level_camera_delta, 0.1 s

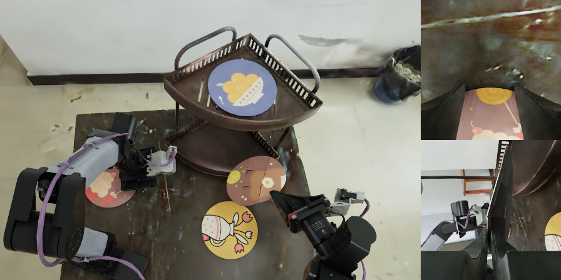R 199 705 201, -36 26 89, 23 95 -19, 3. L -156 878 293, 37 93 1, 7 -1 -100, 59. Camera 895, 5 90 43, 100 -6 0

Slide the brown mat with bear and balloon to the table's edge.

R484507518499521510497 L479497506501489501501
